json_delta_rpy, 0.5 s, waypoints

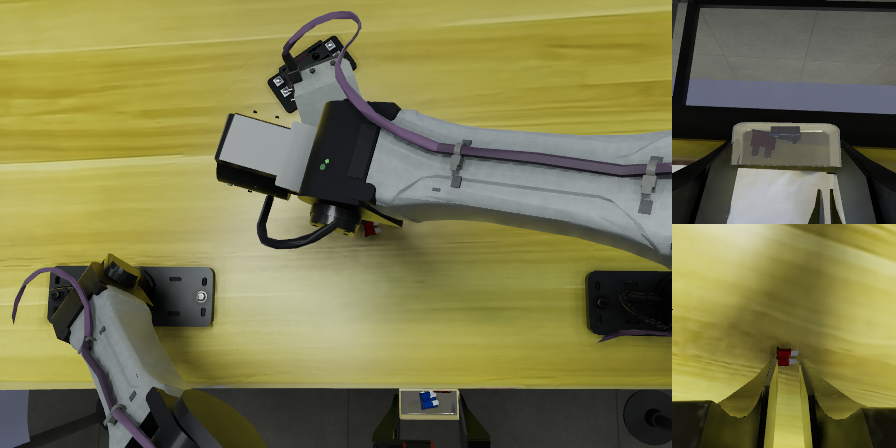R 108 37 51, 28 6 -96, 33 -94 4, 15. L -123 -39 -12, 47 -2 -88, -2 100 -3, 66. Camera -2 -1 697, 13 10 -99, 1 -100 -10

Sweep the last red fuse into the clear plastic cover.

{"right": {"position": {"x": -0.7, "y": 1.1, "z": -46.8}, "rotation": {"roll": 1.5, "pitch": -4.6, "yaw": -2.9}, "grip": 0.18}, "left": {"position": {"x": 3.0, "y": -2.1, "z": -18.8}, "rotation": {"roll": 1.0, "pitch": -0.1, "yaw": -0.1}, "grip": 0.30}}
